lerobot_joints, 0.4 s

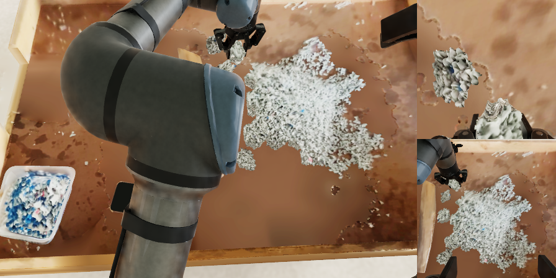R joints -71 -54 -112 -77 81 15, 380 -307 433, 49 0 -87, 1 -100 1, 88. L joints -109 -144 -55 -71 90 -27, 724 -143 26, 0 1 -100, 14 -99 -1, 45. Camera 67 6 767, 46 -6 -89, -7 -100 3
{"right_j1.pos": -71.2, "right_j2.pos": -53.8, "right_j3.pos": -111.8, "right_j4.pos": -76.6, "right_j5.pos": 81.0, "right_j6.pos": 15.1, "right_grip.pos": 100, "left_j1.pos": -109.2, "left_j2.pos": -144.3, "left_j3.pos": -55.4, "left_j4.pos": -70.7, "left_j5.pos": 90.2, "left_j6.pos": -27.4, "left_grip.pos": 52}

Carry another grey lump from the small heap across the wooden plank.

{"right_j1.pos": -71.2, "right_j2.pos": -53.8, "right_j3.pos": -111.8, "right_j4.pos": -76.6, "right_j5.pos": 81.0, "right_j6.pos": 15.1, "right_grip.pos": 100, "left_j1.pos": -107.8, "left_j2.pos": -137.4, "left_j3.pos": -57.9, "left_j4.pos": -74.7, "left_j5.pos": 89.9, "left_j6.pos": -25.5, "left_grip.pos": 72}
